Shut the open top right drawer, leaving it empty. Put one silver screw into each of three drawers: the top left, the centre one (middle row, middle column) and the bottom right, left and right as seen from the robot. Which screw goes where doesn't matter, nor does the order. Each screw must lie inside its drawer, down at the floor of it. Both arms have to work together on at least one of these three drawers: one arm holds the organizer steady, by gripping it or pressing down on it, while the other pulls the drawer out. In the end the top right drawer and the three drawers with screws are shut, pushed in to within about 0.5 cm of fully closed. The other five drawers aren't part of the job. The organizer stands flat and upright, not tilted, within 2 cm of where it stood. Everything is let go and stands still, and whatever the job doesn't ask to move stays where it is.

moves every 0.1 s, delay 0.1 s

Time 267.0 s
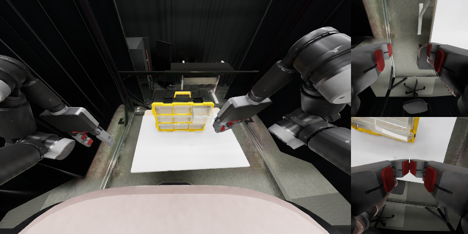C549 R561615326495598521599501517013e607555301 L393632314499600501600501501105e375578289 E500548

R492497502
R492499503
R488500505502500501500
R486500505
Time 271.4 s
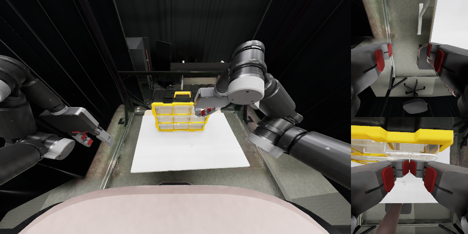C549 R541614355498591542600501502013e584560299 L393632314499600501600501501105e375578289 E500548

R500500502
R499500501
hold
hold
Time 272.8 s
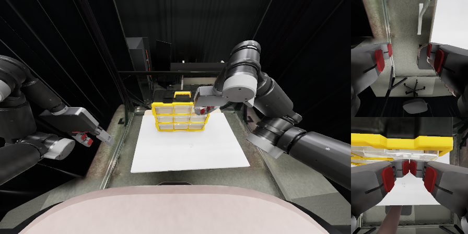C549 R541614358498591542600501501013e584559299 L393632314499600501600501501105e375578289 E500548

R500500503
R500500502
R500500502
R500500502
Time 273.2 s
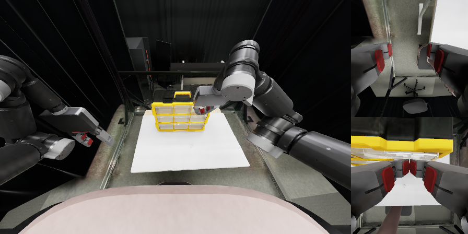C549 R541614359498591542600501501013e584559299 L393632314499600501600501501106e375578289 E500548

R500499502
R500499503
R500500503
R500500502
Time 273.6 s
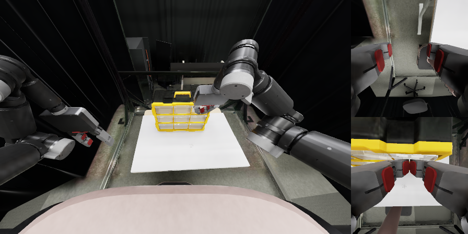C549 R541614360499591542600501501013e584558299 L393632314499600501600501501106e375578289 E500548

R500500502
hold
hold
hold
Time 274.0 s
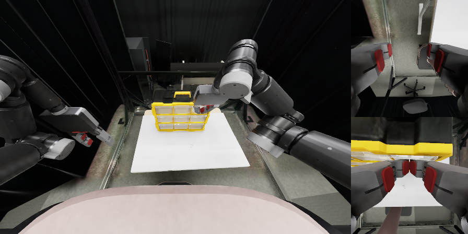C549 R541614361499591542600501501013e584558299 L393632314499600501600501501106e375578289 E500548

hold
R500502494499504502500
R500504488498507503500
R500505487498508503500
R500505488498508504500
R500506487498508504500
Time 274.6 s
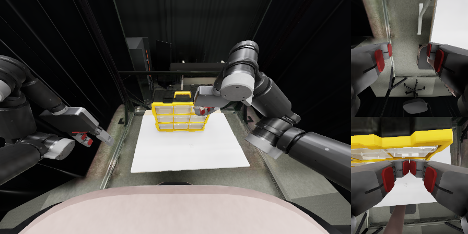C549 R542616357499592540599505491013e583560299 L393632314499600501600501501106e375578289 E500548

R500506487497508503500
R499507487497508504500
R499506489498508504500
R499508490498509503500
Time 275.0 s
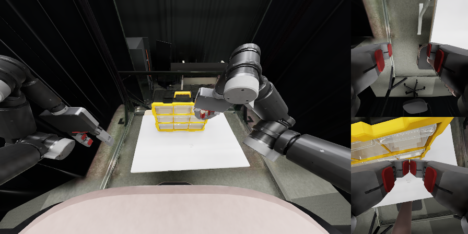C549 R542618351499593537597510479013e582563298 L393632314499600501600501501106e375578289 E500548

R498509490497510504500
R497510490497510505500e503504500
R498506494498506503500e505500502
R500507497498507502500
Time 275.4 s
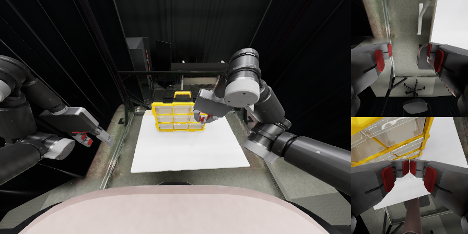C549 R541622347498594533592515464013e581566298 L393632314499600501600501501106e375578289 E500548

R498511496497511504500
R497511495497510504500
R496512496497510504500
R496513497497511505500
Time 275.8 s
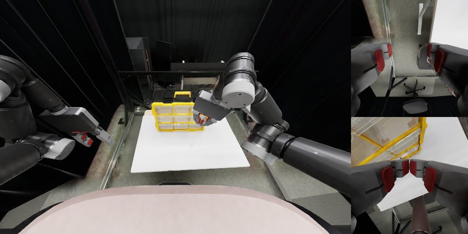C549 R540625346498595530586517452013e581568297 L393632314499600501600501501106e375578289 E500548

R496513497497511505500e506504501
R496513497497511504500e506502501
R498513498497511504500
R497513498497510505500
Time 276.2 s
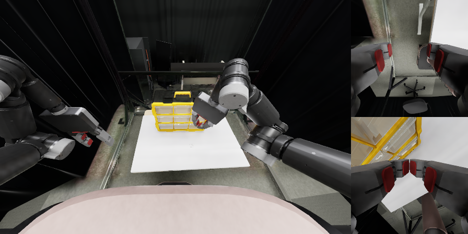C549 R537630345495596527575521438013e581570297 L393632314499600501600501501106e375578289 E500548

R497513497497510504500
R496513497496511504500
R496513497496511505500
R496513497497511505500e507506500
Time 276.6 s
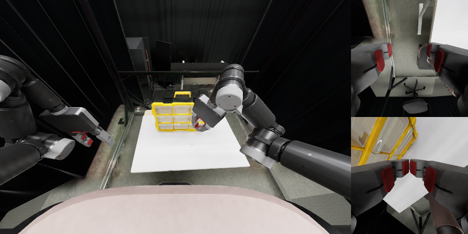C549 R536636344493597523563522425013e582573296 L393632314499600501600501501106e375578289 E500548

R496514497497511504500e508506500
R498513498497511504500
R497513497497511504500
R496514497497511505500
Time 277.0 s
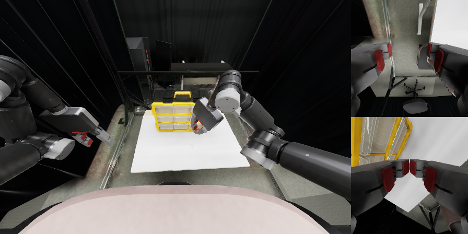C549 R534641343490598520548522415013e583577296 L393632314499600501600501501106e375578289 E500548

R496513497497511505500
R497513497497511504500
R496513497497511504500e507507499
R496513497497510505500e509507499
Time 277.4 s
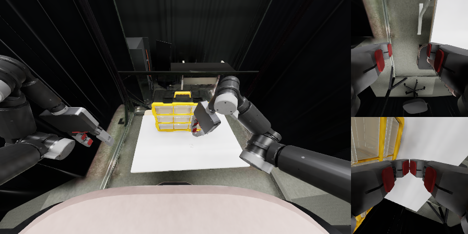C549 R533647342487598517531521407013e584582294 L393632314499600501600501501106e375578289 E500548

R498513498497510504500
R497514498496511504500
R496513497497511505500
R496513497497511505500
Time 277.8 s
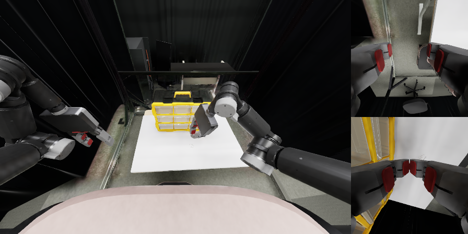C549 R531652341483597515515518403013e586585293 L393632314499600501600501501106e375578289 E500548

R496514497497511504500
R497513497497511504500
R496512497497510504500e506510496
R496512497497510504500e507509496
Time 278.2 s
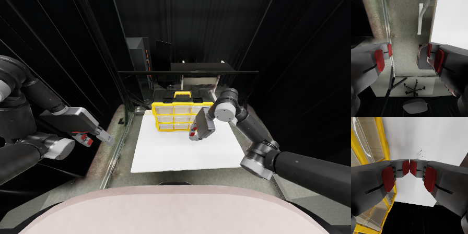C549 R529658340479597514498514401013e587591290 L393632314499600501600501501106e375578289 E500548

R498511498497509504500
R498509498498507503500
R498508498498506502500
R498508498498506503500
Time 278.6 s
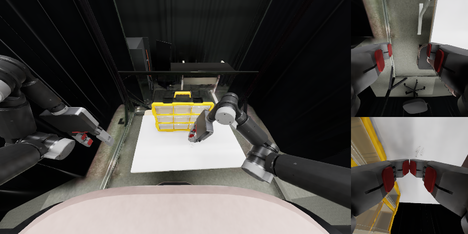C549 R528662339476596514485510402013e589594289 L393632314499600501600501501106e375578289 E500548

R498507498498506503500
R498506498498505502500
R499506499499505502500
R499505499499504502500
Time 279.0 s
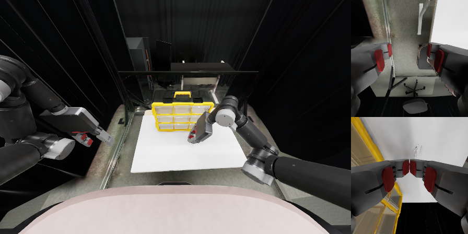C549 R527664339473595513477507403013e589597287 L393632314499600501600501501106e375578289 E500548

R499504499499503501500
R499504499499503501500
R498504499499503501500
R499503499499503501500
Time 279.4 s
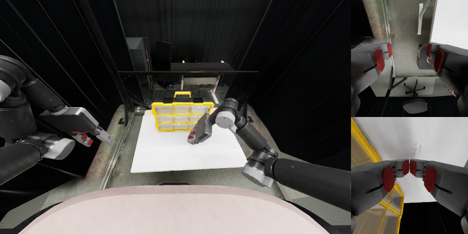C549 R527666338472595513472505404013e589599285 L393632314499600501600501501106e375578289 E500548

R499503499499503501500
R499503499499503501500
R499503499
R500502500500502501500
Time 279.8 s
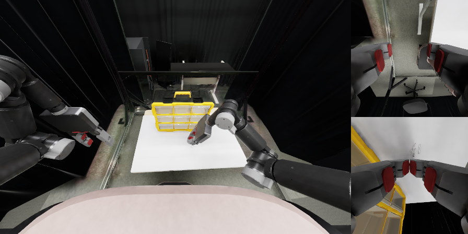C549 R527668338472595513468504405013e589600284 L393632314499600501600501501106e375578289 E500548

R500502500
R499503499499502501500
R499503499
R500502499499502501500
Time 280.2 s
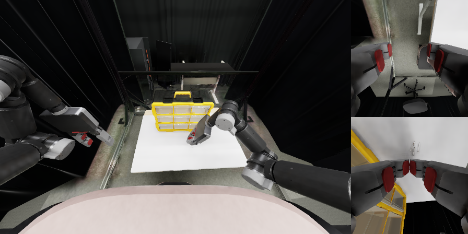C549 R526668338470595514466503406013e589601284 L393632314499600501600501501106e375578289 E500548

R500502499499503501500
R499502500
R499502500500502501500
R500503499
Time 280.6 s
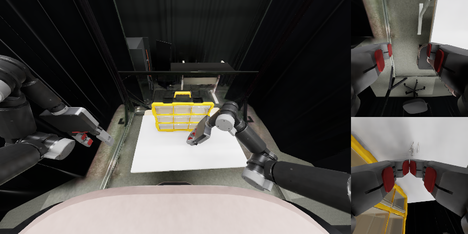C549 R526669338470594513463501407013e589602283 L393632314499600501600501501106e375578289 E500548

R500502499499502500500
hold
hold
hold
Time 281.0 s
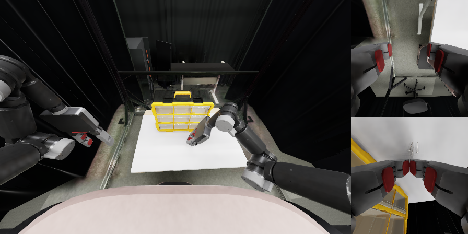C549 R526670338470594514461501408013e589603282 L393632314499600501600501501106e375578289 E500548

hold
R499502496
R498503493
R497503492
R497503493
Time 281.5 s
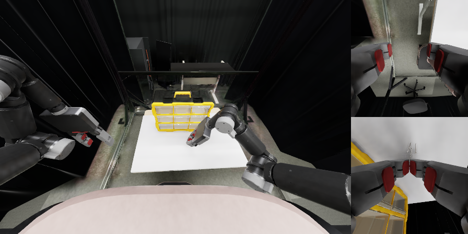C549 R525671336470594514460501408013e589604281 L393632314499600501600501501106e375578289 E500548

R498503494
R499503495
R499502495
R498502495
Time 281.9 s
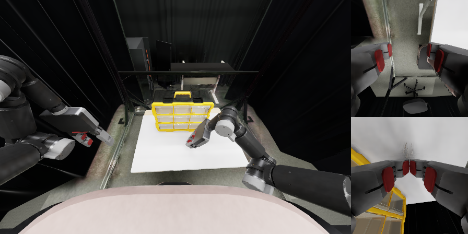C549 R525672334470594513460501408013e589605280 L393632314499600501600501501106e375578289 E500548

R498502495
R499502496
R499501497
R499501497
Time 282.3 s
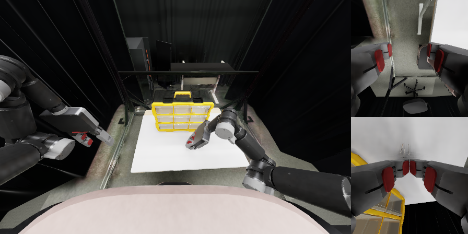C549 R524672332470594513461501408013e589606279 L393632314499600501600501501106e375578289 E500548

R499501497
R499501497
R499501498
R500502498
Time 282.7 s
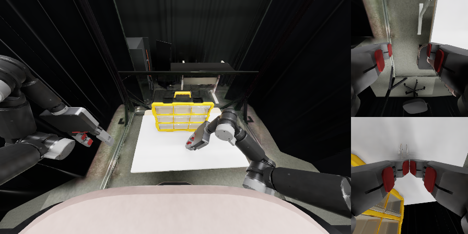C549 R524673331470594513461501408013e589607278 L393632314499600501600501501106e375578289 E500548

R500502498
R500502499
R499502499
R499502499
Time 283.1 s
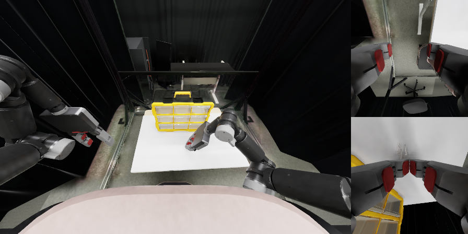C549 R523673330470594513461500408013e589608277 L393632314499600501600501501106e375578289 E500548

R500502499
R500502499
R500502499
R500502499
